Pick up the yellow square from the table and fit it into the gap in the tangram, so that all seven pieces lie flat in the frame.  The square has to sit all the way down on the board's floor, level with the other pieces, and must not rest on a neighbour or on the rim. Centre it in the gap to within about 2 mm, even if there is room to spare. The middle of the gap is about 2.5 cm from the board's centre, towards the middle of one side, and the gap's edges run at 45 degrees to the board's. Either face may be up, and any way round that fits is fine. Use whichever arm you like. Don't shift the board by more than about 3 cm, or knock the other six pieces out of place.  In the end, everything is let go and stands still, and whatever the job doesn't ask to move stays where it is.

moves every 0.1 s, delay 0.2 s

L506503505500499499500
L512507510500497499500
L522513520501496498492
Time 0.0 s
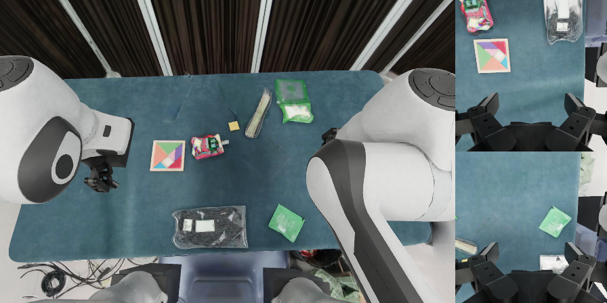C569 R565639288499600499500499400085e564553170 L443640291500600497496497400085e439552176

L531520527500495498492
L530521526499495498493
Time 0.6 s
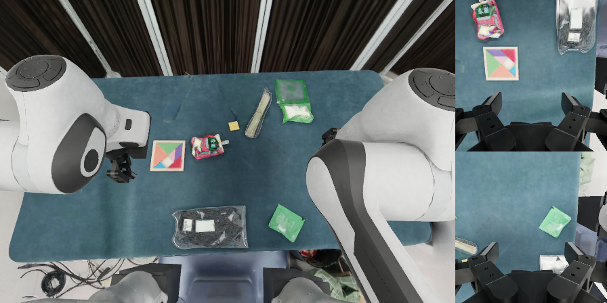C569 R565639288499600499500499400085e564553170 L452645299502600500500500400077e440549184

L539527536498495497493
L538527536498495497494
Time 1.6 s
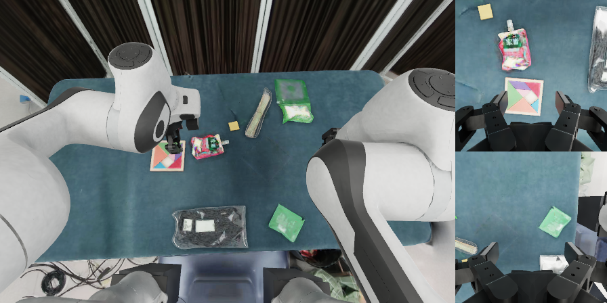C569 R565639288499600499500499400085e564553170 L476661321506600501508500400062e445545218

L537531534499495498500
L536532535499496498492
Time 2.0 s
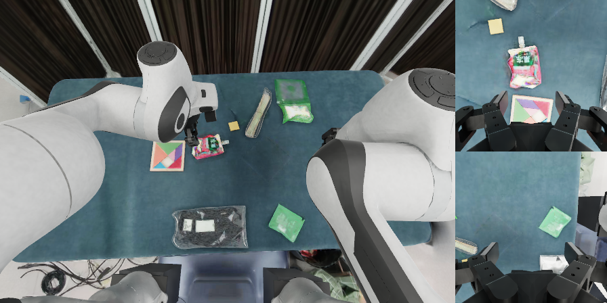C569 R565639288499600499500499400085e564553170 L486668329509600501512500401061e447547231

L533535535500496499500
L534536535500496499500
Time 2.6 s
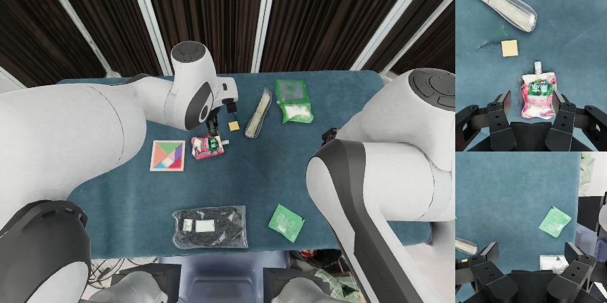C569 R565639288499600499500499400085e564553170 L500680341511599501517499402054e452555249

L527541532501495499500
L523540529501495500500
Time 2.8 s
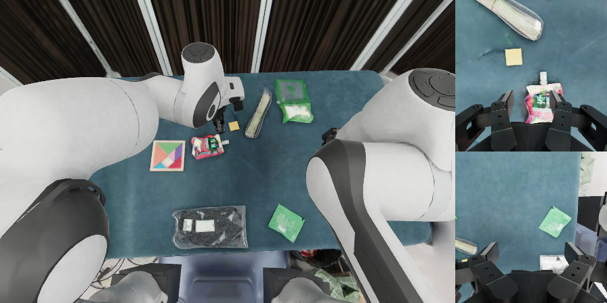C569 R565639288499600499500499400085e564553170 L505685345512599501519499402047e453559255

L519537525501496500500
L515533521501496500500
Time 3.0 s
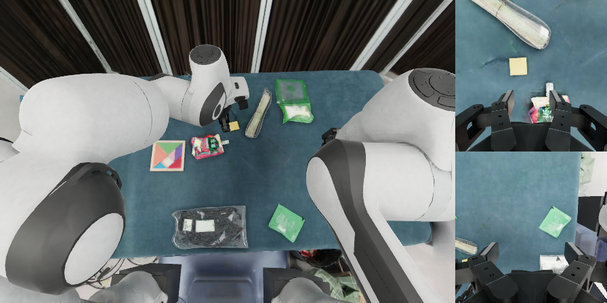C569 R565639288499600499500499400085e564553170 L508690348513599501521499402047e455563260

L512528517501496500500
L508524514501496500500
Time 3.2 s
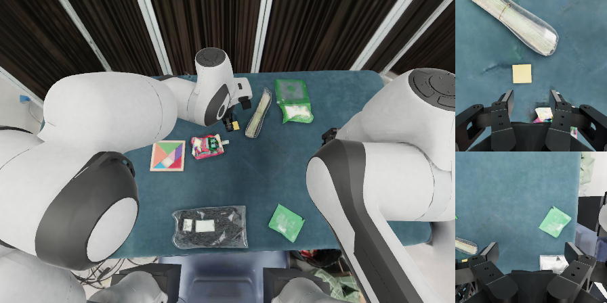C569 R565639288499600499500499400085e564553170 L511694351513599502522498403047e457566263

L506519512501497500500
L504517510
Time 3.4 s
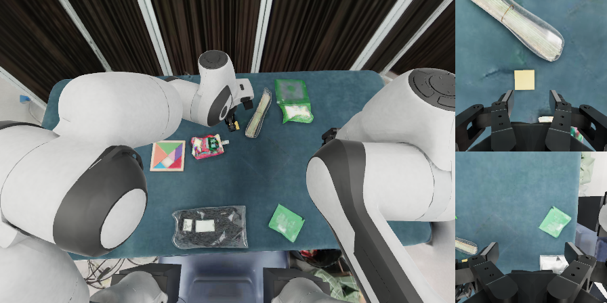C569 R565639288499600499500499400085e564553170 L512697352514599502524498403047e458569266

L503516509
L503516508
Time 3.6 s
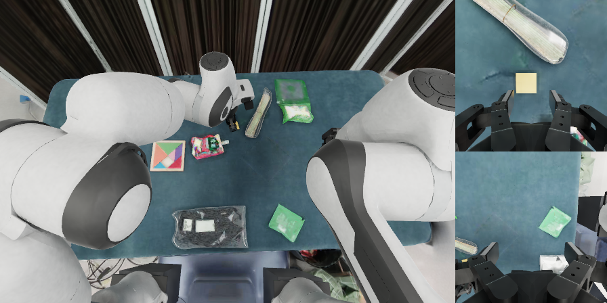C569 R565639288499600499500499400085e564553170 L513699353514599502524498403047e458570267

L503515507
L503514506
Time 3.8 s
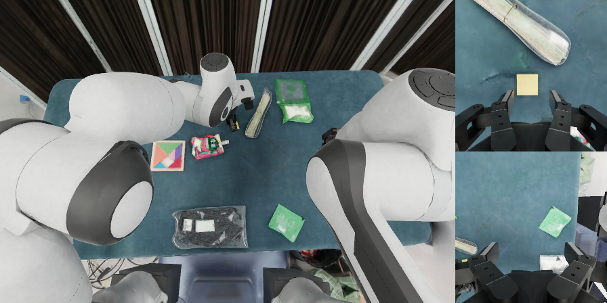C569 R565639288499600499500499400085e564553170 L513700353514599502525498403047e458571268

L503514506
L502513506
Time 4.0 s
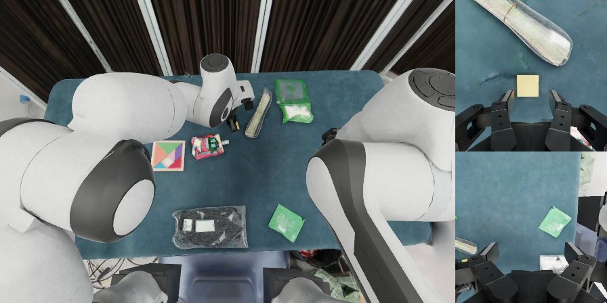C569 R565639288499600499500499400085e564553170 L513701353515599502525498403047e459572268

L501512506
L501510506
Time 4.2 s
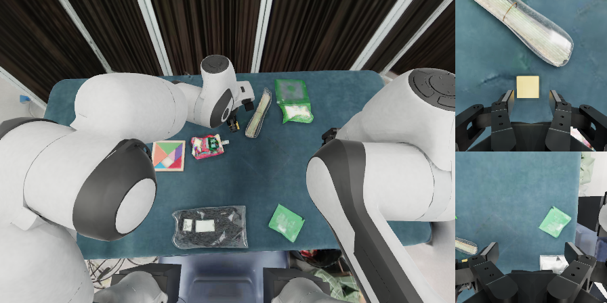C569 R565639288499600499500499400085e564553170 L513702353515599502525498403047e459572269

L501509505
L501508505
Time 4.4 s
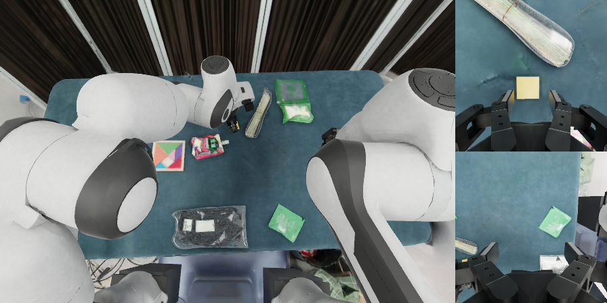C569 R565639288499600499500499400085e564553170 L513703354515599502525498403047e459572269

L501507505
L501507504
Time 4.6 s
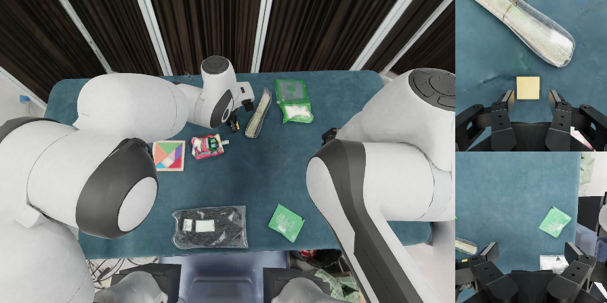C569 R565639288499600499500499400085e564553170 L513703354515599502525498403047e459573269

L501505503
L501503502
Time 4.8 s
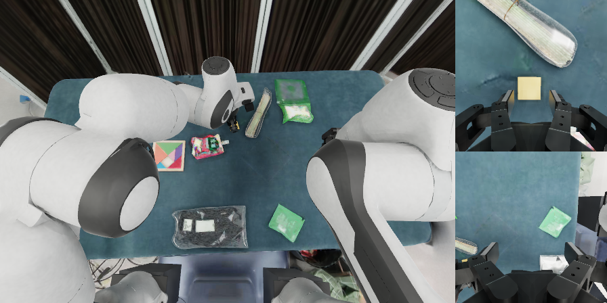C569 R565639288499600499500499400085e564553170 L513704354514599502525499403047e459573270

hold
hold
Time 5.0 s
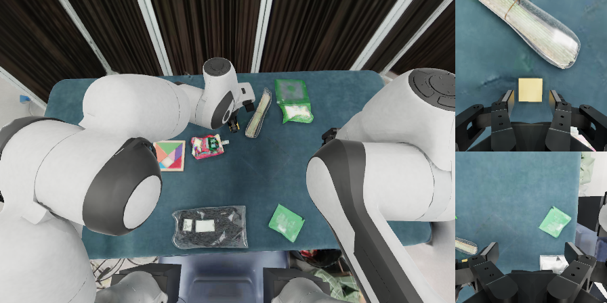C569 R565639288499600499500499400085e564553170 L514705355514599503526499403047e460574270

L499498500
L499498499
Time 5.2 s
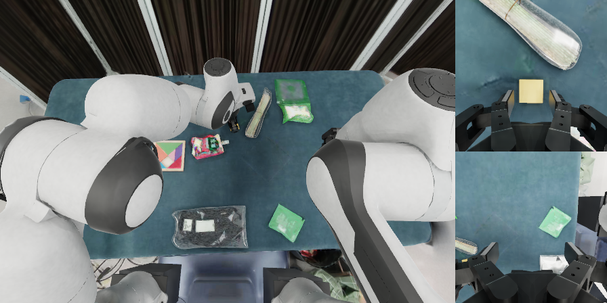C569 R565639288499600499500499400085e564553170 L514705355514599503526499403047e460574270

L499499499
L499499498
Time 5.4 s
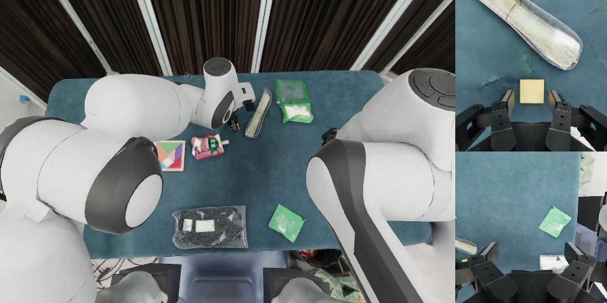C569 R565639288499600499500499400085e564553170 L514705355514599503526499403047e460574270

L499499498
L499499498
L499499498
L499499498
L500500499
L501502499
L502504499
L502506500500501501500
L503507500
L502508500
L502508501
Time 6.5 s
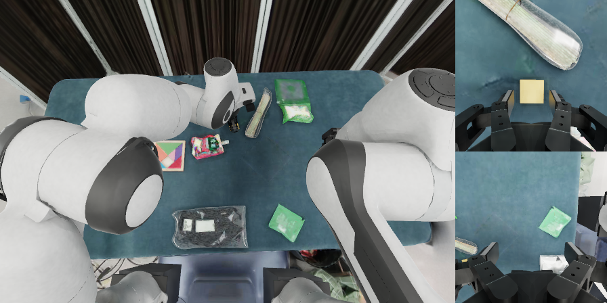C569 R565639288499600499500499400085e564553170 L514705355513599503525500403047e460575270

L502508502
L502507502
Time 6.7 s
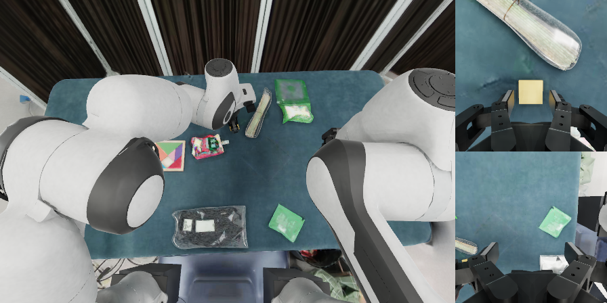C569 R565639288499600499500499400085e564553170 L514706355513599503525499403047e460575271

L502506503
L502505503
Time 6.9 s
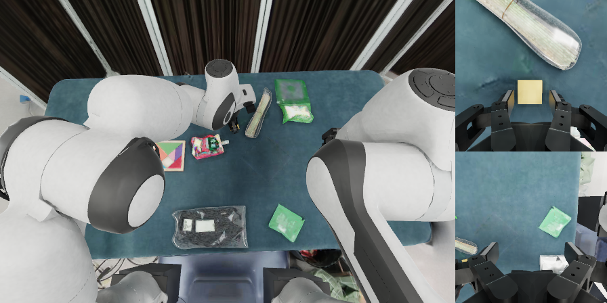C569 R565639288499600499500499400085e564553170 L514706354513599502525499403047e461575271

L502505503
L502505504
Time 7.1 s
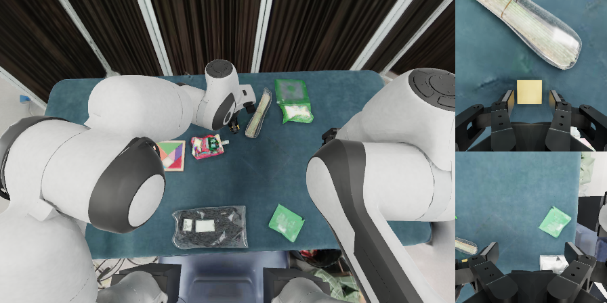C569 R565639288499600499500499400085e564553170 L514707354513599502525499403047e461575271

L502505504
L502504503
L502503503
L502501502
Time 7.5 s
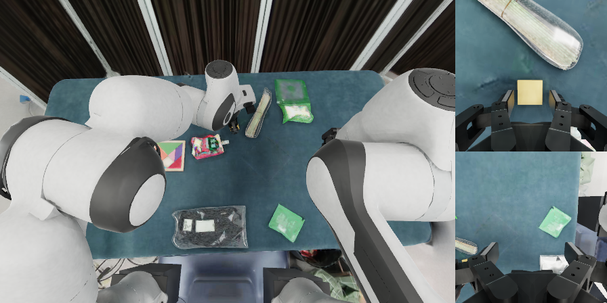C569 R565639288499600499500499400085e564553170 L514707355513599503525499403047e461576271

hold
hold
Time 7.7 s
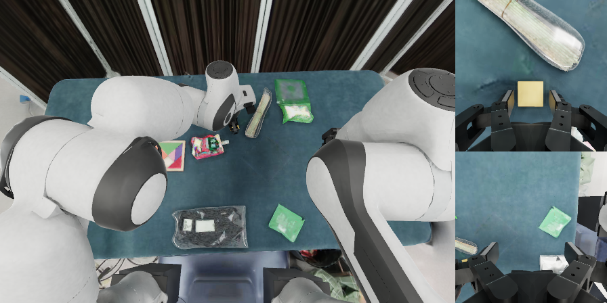C569 R565639288499600499500499400085e564553170 L514708355513599503525500403047e461576271

hold
hold
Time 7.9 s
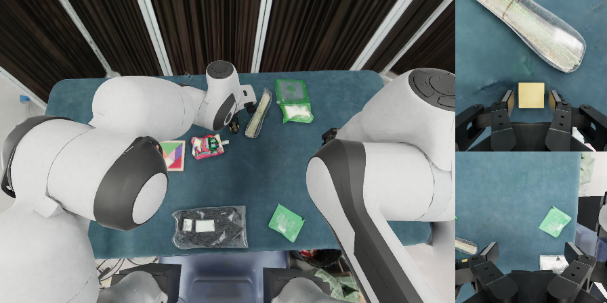C569 R565639288499600499500499400085e564553170 L515708355513599503525500403047e461576272

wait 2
L499500499500500500460
L499500499500500500460
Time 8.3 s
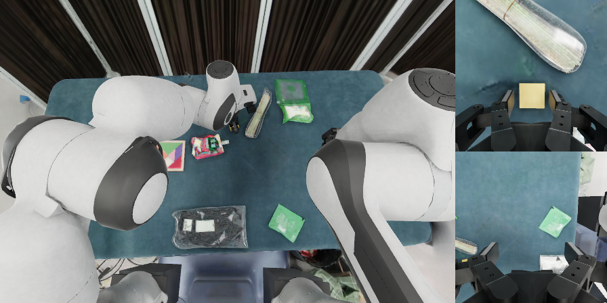C569 R565639288499600499500499400085e564553170 L515708355513599503525500403047e461576272

L499500499500500500460
L499500499500500500469
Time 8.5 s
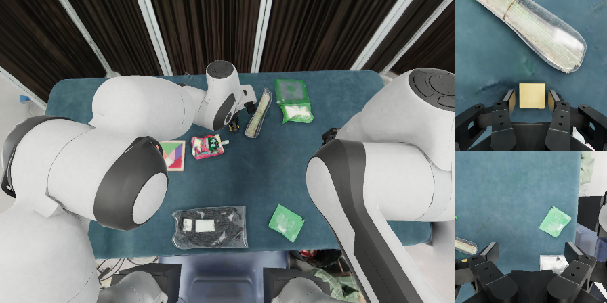C569 R565639288499600499500499400085e564553170 L515708355513599503525500403031e461576272

L499500499500500500469
L499500499500500500469
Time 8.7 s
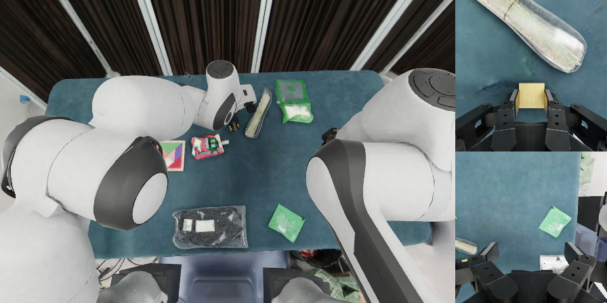C569 R565639288499600499500499400085e564553170 L515708355513599503525500403032e461576272

hold
hold
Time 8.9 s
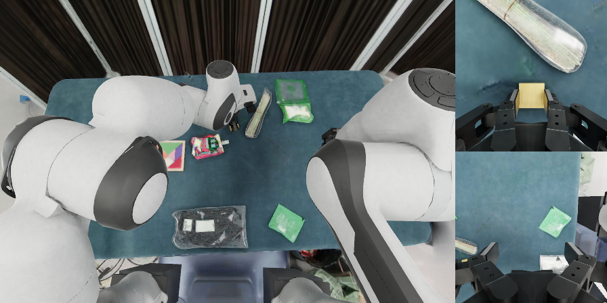C569 R565639288499600499500499400085e564553170 L514708355513599503525500403032e461576272

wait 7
L499495498
L499490498
L496479496499498500490
L492469494498495500490
L481458486497492501490
L471450479496491501490
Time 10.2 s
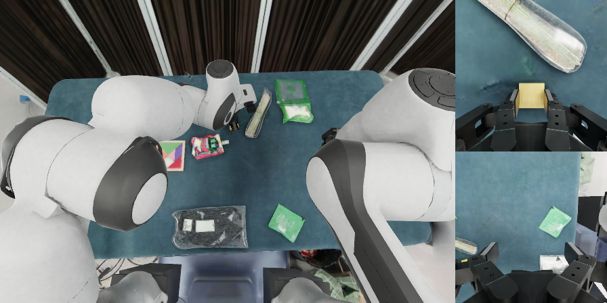C569 R565639288499600499500499400085e564553170 L514706356513599504526500403032e461575271

L462453472496491501490
L458458468496491500490
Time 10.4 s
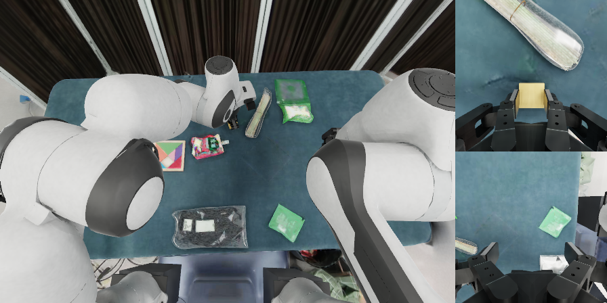C569 R565639288499600499500499400085e564553170 L512701355511599503530500405032e459571268

L458465465496492500490
L458473464496492499490
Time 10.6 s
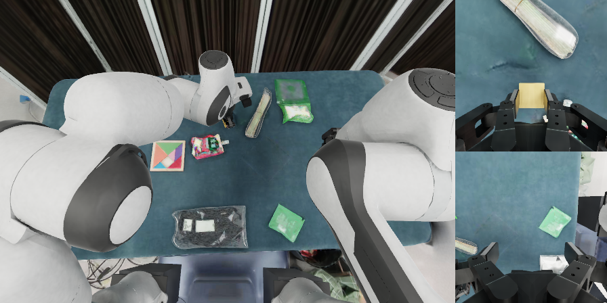C569 R565639288499600499500499400085e564553170 L506695352510599503534499406032e457566263

L459479464496492499490
L460482464496492499490
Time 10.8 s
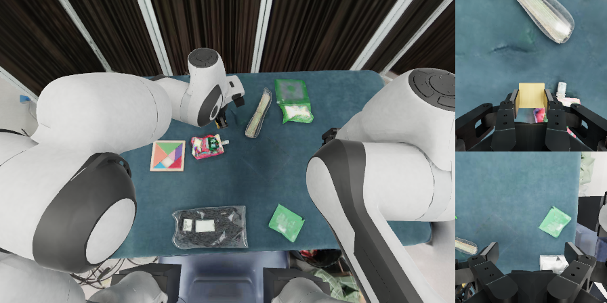C569 R565639288499600499500499400085e564553170 L499691348509600502537499407032e454562259

L459485465496493499490
L460486465497493498490
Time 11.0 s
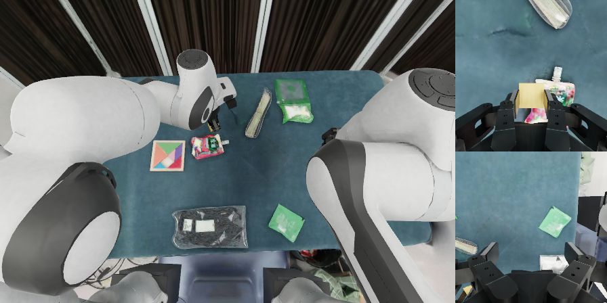C569 R565639288499600499500499400085e564553170 L493689344508600501541498409032e452559255

L460487466497493498490
L460490466498494498490
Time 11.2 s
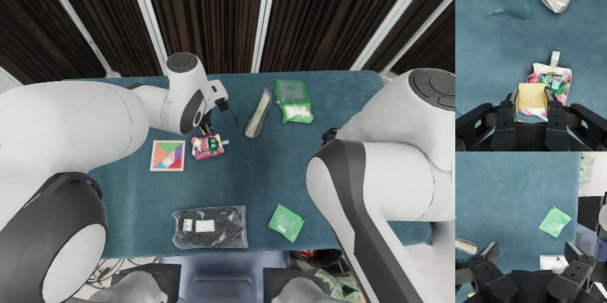C569 R565639288499600499500499400085e564553170 L487688340508600500545497411032e450556251

L459493467498495498490
L460496469498495498490
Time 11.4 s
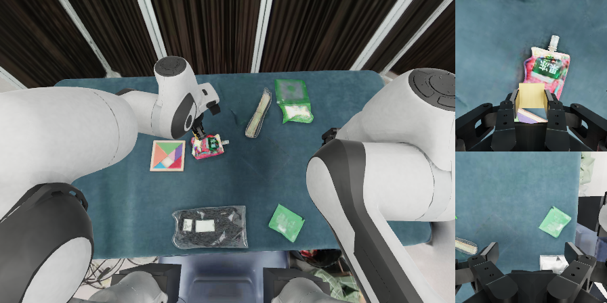C569 R565639288499600499500499400085e564553170 L481688335507600499548495413032e449554247

L460500470499495498490
L461503471499495498490
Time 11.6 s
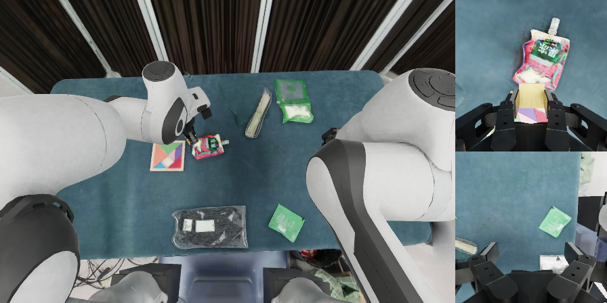C569 R565639288499600499500499400085e564553170 L474688331507600498551495414032e447552244

L463506472499495498490
L465511473499494498490
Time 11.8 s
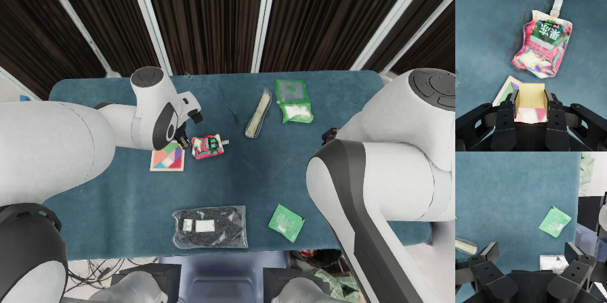C569 R565639288499600499500499400085e564553170 L468689327506600497554494416032e446551242

L470513477499494498490
L476513481499495498490
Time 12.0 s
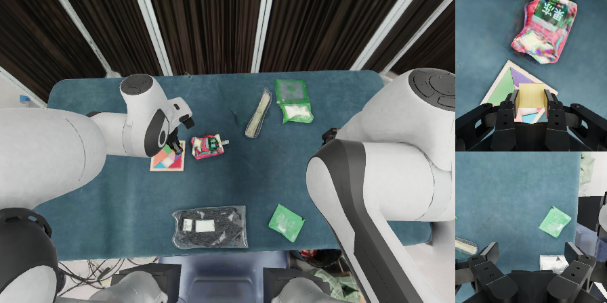C569 R565639288499600499500499400085e564553170 L462691323506600496557493418032e444550241

L483513486499495498490
L488512491500496498490
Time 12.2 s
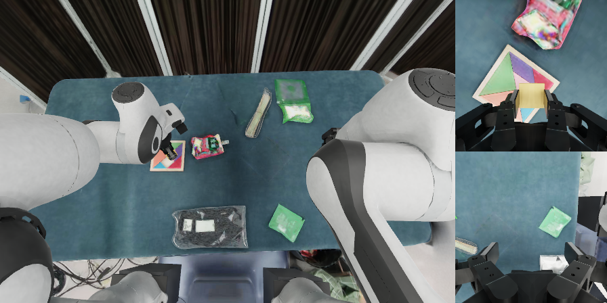C569 R565639288499600499500499400085e564553170 L457694319505600495560493420032e444550240

L492512495500496498490
L495511498500496498490
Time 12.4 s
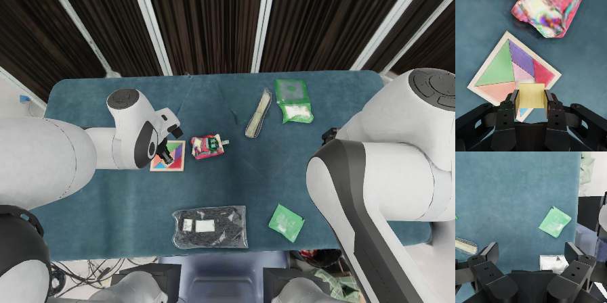C569 R565639288499600499500499400085e564553170 L455696317505600495562493422032e443550240

L497512500499495498490
L498512502498494498490
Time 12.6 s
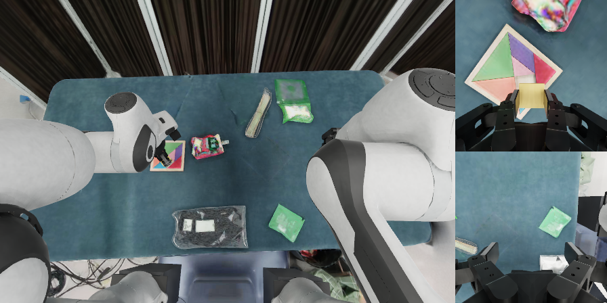C569 R565639288499600499500499400085e564553170 L454697316505600495563493422032e443550241

L499513503498493498490
L500512504499494498490
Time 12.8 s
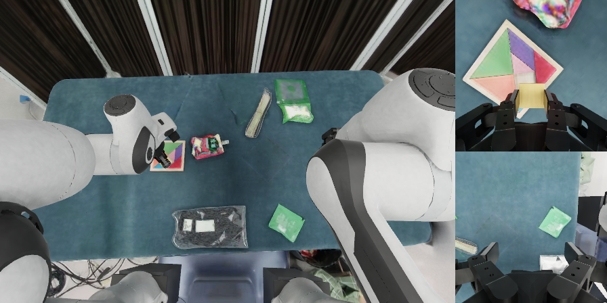C569 R565639288499600499500499400085e564553170 L453698315505600495564493424032e443550241

L500512505499493498490
L501511506498492499490
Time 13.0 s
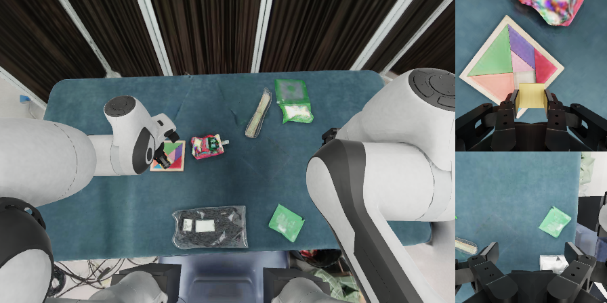C569 R565639288499600499500499400085e564553170 L453700315505600494566492425032e443551242

L501509506498494499490
L502508507499496499490
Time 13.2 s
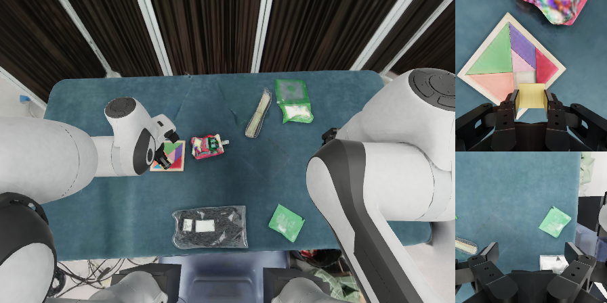C569 R565639288499600499500499400085e564553170 L453701315505600493568492427032e443551243

L502506509500497498490
L502504509
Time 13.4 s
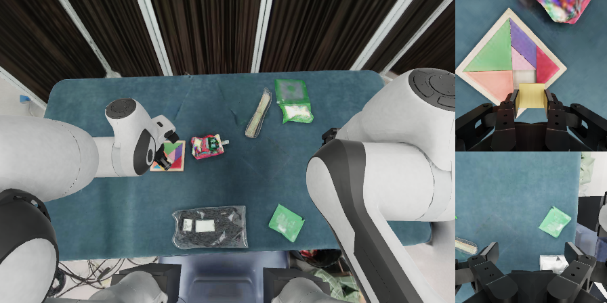C569 R565639288499600499500499400085e564553170 L452702314505600493569491429032e443552244

L503504509
L503503508
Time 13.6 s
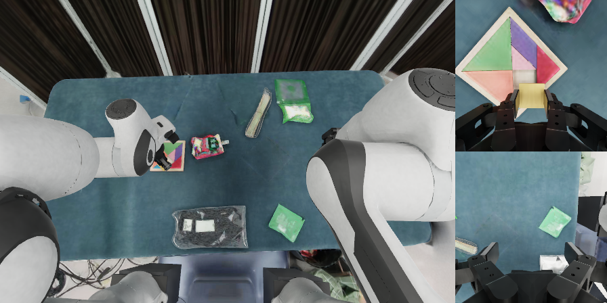C569 R565639288499600499500499400085e564553170 L452702314505600493570492429032e443552244

L503503508
L502503508
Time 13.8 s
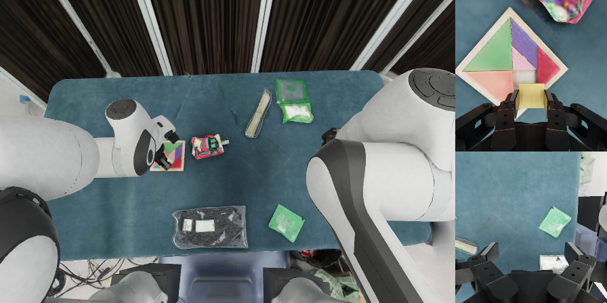C569 R565639288499600499500499400085e564553170 L452702314505600493570491429032e443552244

L502503506
L501502504
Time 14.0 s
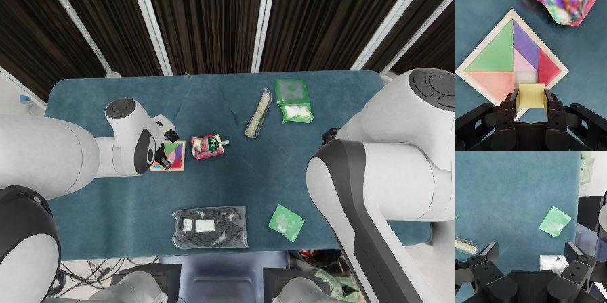C569 R565639288499600499500499400085e564553170 L453702315506600493571491431032e443552245

hold
hold
